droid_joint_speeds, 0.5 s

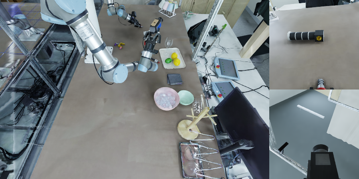R joints 40 -48 55 74 77 192, 538 -191 437, 26 65 71, -85 50 -15, 51. L joints -13 -74 -96 -143 -45 -84, 414 562 21, 79 14 -59, 9 -99 -11, 30. Camera 439 -1150 1009, -3 58 -82, 100 6 0

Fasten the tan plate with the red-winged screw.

[0.00, 0.00, 0.00, 0.00, 0.00, 0.00, 0.88, 0.00, 0.00, 0.00, 0.00, 0.00, 0.00, 1.00]
